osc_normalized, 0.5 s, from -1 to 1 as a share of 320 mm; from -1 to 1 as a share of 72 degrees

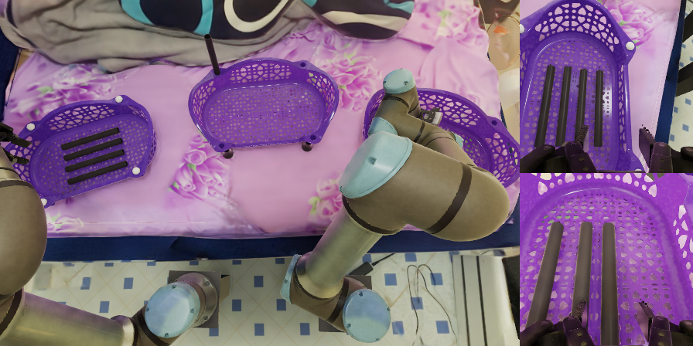R 507 -483 46, -24 -50 -84, -91 42 0, 56. L 389 681 239, -5 -45 -89, -92 -33 22, 57. Camera 121 1 1034, 27 3 -96, 2 -100 -3

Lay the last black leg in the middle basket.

[0.001, -0.002, 0.076, 0.000, 0.000, 0.000, -0.28, 0.000, 0.000, 0.000, 0.000, 0.000, 0.000, -0.28]
